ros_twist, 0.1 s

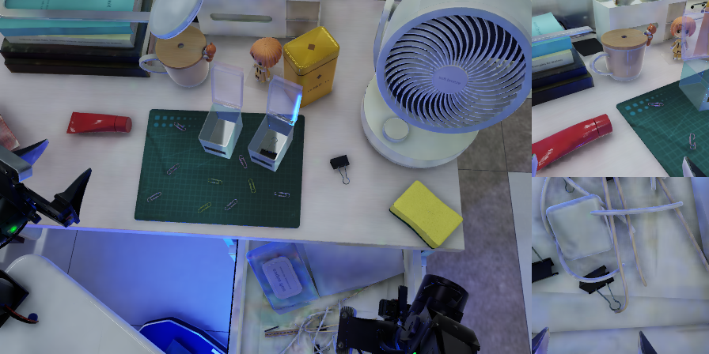R 311 -262 -82, -4 7 -100, 91 41 -1, 52. L 233 312 115, 97 6 -24, 5 -100 -2, 88. Camera 219 -117 735, 26 23 -94, 57 -82 -5

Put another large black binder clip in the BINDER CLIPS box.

right_twist: {linear: {x: -0.008, y: -0.011, z: -0.118}, angular: {x: 0.02, y: 0.04, z: 0.22}}
right_gripper: {position: 0.052}
left_twist: {linear: {x: 0.000, y: 0.000, z: 0.000}, angular: {x: 0.00, y: 0.00, z: 0.00}}
left_gripper: {position: 0.088}
